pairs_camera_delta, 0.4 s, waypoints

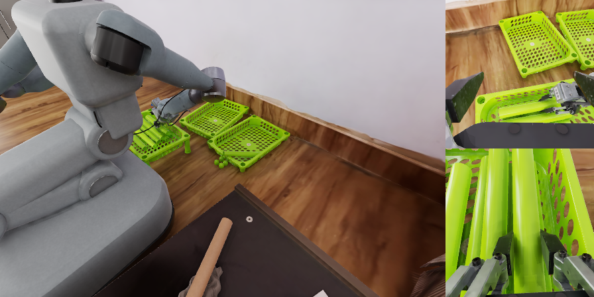R -389 -134 1305, -40 21 89, 71 -54 45, 29. L -448 -354 1147, 68 12 72, 56 55 -62, 101. Camera 866, 0 -75 -66

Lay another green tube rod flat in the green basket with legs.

R: position x=+0 y=+3 z=+3 rotation rx=+0.1 ry=+0.1 rz=+0.0 grip=+15
